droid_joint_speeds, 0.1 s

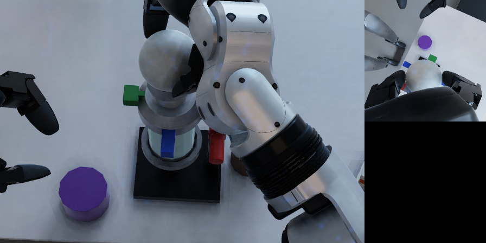R joints -76 -10 29 31 -47 38 52, 388 20 254, -16 34 -93, 91 40 -1, 58, tips -17 40 128, -19 109 126, -50 35 57. L joints -28 22 9 -20 47 37 -67, 309 138 215, -6 -72 -70, 100 -7 -2, 36, tips 7 57 126, 9 101 133, 44 38 56. Camera 4 -1 863, 46 1 -89, 2 -100 0

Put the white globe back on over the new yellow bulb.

[0.05, 0.02, 0.04, 0.11, 0.01, -0.07, -0.04, 0.84, 0.000, 0.000, 0.000, 0.000, 0.000, 0.000, 0.000, 0.000, 0.000, 0.00, 0.00, 0.00, 0.00, 0.00, 0.00, 0.00, 0.56, 0.000, 0.000, 0.000, 0.000, 0.000, 0.000, 0.000, 0.000, 0.000]
